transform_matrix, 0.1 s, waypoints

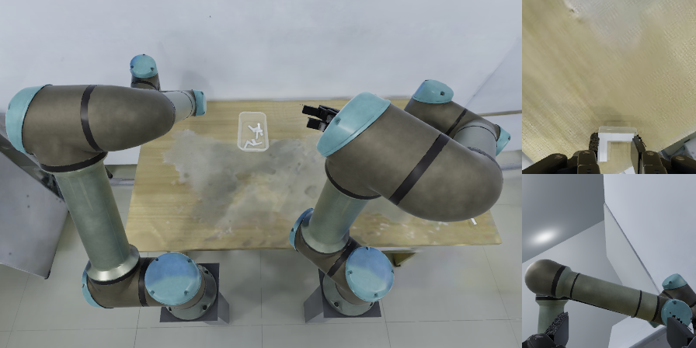R 356 -94 365, 12 97 22, 87 1 -50, 87. L 631 413 29, 17 20 -97, -80 60 -2, 31. Camera -153 26 994, 48 -1 -88, -2 -100 0
right matrix: 0.486 0.865 0.123 0.356 -0.255 0.006 0.967 -0.094 0.836 -0.502 0.224 0.365; gripper: 0.087
left matrix: -0.577 -0.798 0.173 0.631 -0.774 0.602 0.197 0.413 -0.261 -0.020 -0.965 0.029; gripper: 0.031

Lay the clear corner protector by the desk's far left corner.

right matrix: 0.487 0.865 0.124 0.356 -0.255 0.005 0.967 -0.094 0.836 -0.502 0.223 0.365
left matrix: -0.579 -0.798 0.169 0.632 -0.772 0.603 0.201 0.413 -0.263 -0.014 -0.965 0.025; gripper: 0.000
